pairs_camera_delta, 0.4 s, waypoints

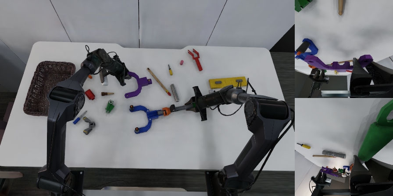R 206 43 947, -57 25 78, 21 97 -15, 22. L -101 -117 966, 46 23 86, -27 -88 38, 24. Camera 903, 3 -41 -91

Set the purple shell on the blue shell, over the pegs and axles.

R: position x=+0 y=+0 z=+0 rotation rx=+0.1 ry=+0.0 rz=+0.0 grip=-22 | L: position x=+40 y=+105 z=-58 rotation rx=-0.3 ry=+0.1 rz=+0.5 grip=-24
